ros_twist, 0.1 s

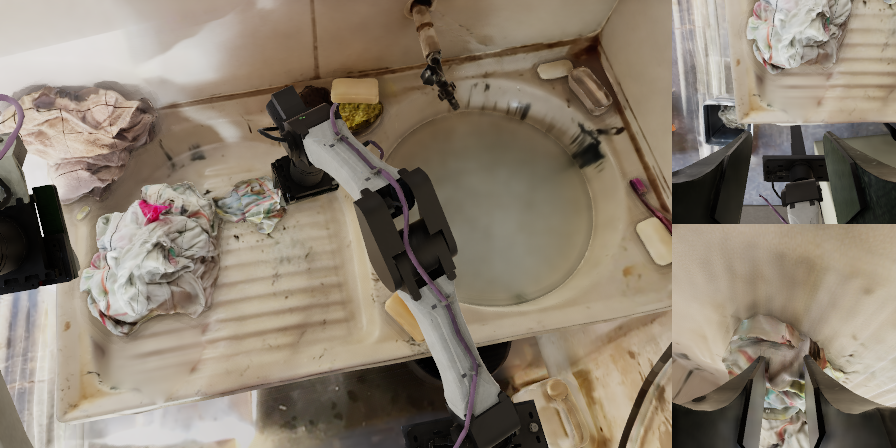R 473 -8 -19, 11 13 -99, -98 -16 -13, 28. L 269 271 316, 49 -1 -87, -1 -100 1, 57. Camera -10 -13 946, 39 -7 -92, -19 -98 0

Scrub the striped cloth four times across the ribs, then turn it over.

right_twist: {linear: {x: 0.030, y: 0.024, z: 0.017}, angular: {x: 0.09, y: -0.04, z: 0.04}}
right_gripper: {position: 0.018}
left_twist: {linear: {x: 0.000, y: 0.000, z: 0.000}, angular: {x: 0.00, y: 0.00, z: 0.00}}
left_gripper: {position: 0.058}
